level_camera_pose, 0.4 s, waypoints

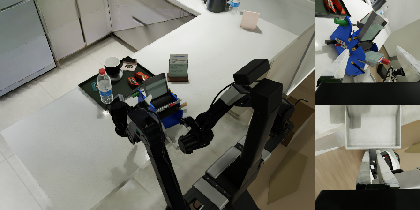R 137 1091 718, -19 91 38, 89 -1 46, 14. L -67 946 834, 36 22 91, 61 -79 -5, 98. Camera 1148, 0 75 66, 100 0 0
R534773430481591538589499546014 L483737458536522591561421495098

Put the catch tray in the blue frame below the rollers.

R532773433481591537588499547000 L483737458536522591561421496099
